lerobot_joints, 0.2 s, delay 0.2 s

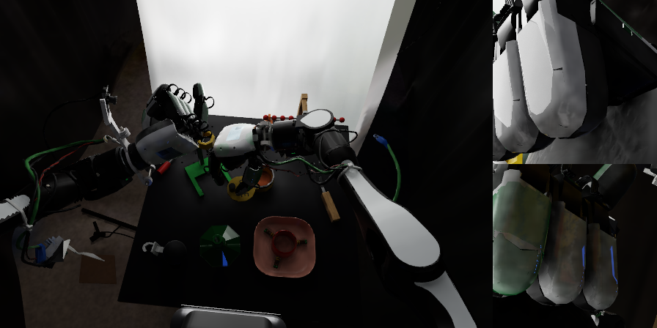R joints -17 -107 131 -96 65 35, 475 39 63, -72 33 -61, -42 -91 0, 30, tips 38 100 70, 40 45 75, 24 75 5, 40 72 -8, 55 71 -20. L joints 35 -63 81 38 -70 121, 561 130 270, 98 -17 -13, -13 -95 30, 49, tips 17 -109 82, 17 -35 85, 14 -73 18, 31 -74 7, 48 -74 -3. Camera 138 -16 740, 51 3 -86, 7 -100 1
{"right_j1.pos": -17.3, "right_j2.pos": -106.7, "right_j3.pos": 131.0, "right_j4.pos": -95.7, "right_j5.pos": 64.7, "right_j6.pos": 35.2, "right_grip.pos": 31, "right_thumb_x.pos": 38.4, "right_thumb_y.pos": 99.5, "right_thumb_z.pos": 70.1, "right_index_x.pos": 39.6, "right_index_y.pos": 44.7, "right_index_z.pos": 75.0, "right_middle_x.pos": 24.1, "right_middle_y.pos": 74.7, "right_middle_z.pos": 5.4, "right_ring_x.pos": 39.9, "right_ring_y.pos": 72.2, "right_ring_z.pos": -7.8, "right_little_x.pos": 55.2, "right_little_y.pos": 70.5, "right_little_z.pos": -19.6, "left_j1.pos": 35.3, "left_j2.pos": -62.9, "left_j3.pos": 81.0, "left_j4.pos": 37.5, "left_j5.pos": -69.8, "left_j6.pos": 121.4, "left_grip.pos": 52, "left_thumb_x.pos": 16.7, "left_thumb_y.pos": -109.2, "left_thumb_z.pos": 82.2, "left_index_x.pos": 16.7, "left_index_y.pos": -34.6, "left_index_z.pos": 84.8, "left_middle_x.pos": 14.3, "left_middle_y.pos": -73.2, "left_middle_z.pos": 17.7, "left_ring_x.pos": 30.8, "left_ring_y.pos": -73.5, "left_ring_z.pos": 7.3, "left_little_x.pos": 47.8, "left_little_y.pos": -73.7, "left_little_z.pos": -2.9}

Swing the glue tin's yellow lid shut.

{"right_j1.pos": -17.8, "right_j2.pos": -105.6, "right_j3.pos": 129.1, "right_j4.pos": -95.4, "right_j5.pos": 63.0, "right_j6.pos": 35.1, "right_grip.pos": 0, "right_thumb_x.pos": 38.7, "right_thumb_y.pos": 89.4, "right_thumb_z.pos": 67.6, "right_index_x.pos": 39.2, "right_index_y.pos": 53.8, "right_index_z.pos": 71.7, "right_middle_x.pos": 24.1, "right_middle_y.pos": 74.7, "right_middle_z.pos": 5.4, "right_ring_x.pos": 39.9, "right_ring_y.pos": 72.2, "right_ring_z.pos": -7.8, "right_little_x.pos": 55.2, "right_little_y.pos": 70.5, "right_little_z.pos": -19.6, "left_j1.pos": 35.3, "left_j2.pos": -62.9, "left_j3.pos": 81.0, "left_j4.pos": 37.5, "left_j5.pos": -69.8, "left_j6.pos": 121.4, "left_grip.pos": 57, "left_thumb_x.pos": 16.9, "left_thumb_y.pos": -108.5, "left_thumb_z.pos": 82.1, "left_index_x.pos": 16.8, "left_index_y.pos": -35.1, "left_index_z.pos": 84.7, "left_middle_x.pos": 14.3, "left_middle_y.pos": -73.2, "left_middle_z.pos": 17.7, "left_ring_x.pos": 30.8, "left_ring_y.pos": -73.5, "left_ring_z.pos": 7.3, "left_little_x.pos": 47.8, "left_little_y.pos": -73.7, "left_little_z.pos": -2.9}
